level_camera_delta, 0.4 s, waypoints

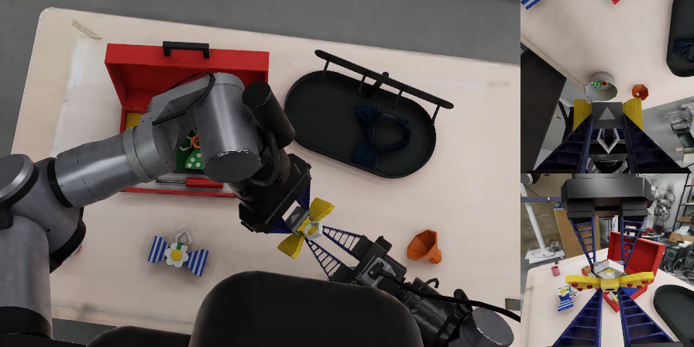R 83 1009 93, -79 8 61, 61 0 79, 22. L 54 988 115, 31 91 -26, 62 1 78, 40. Camera 1222, 0 98 18, 100 0 0

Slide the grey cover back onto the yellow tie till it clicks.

R502505500499501499478 L503498498500500498518
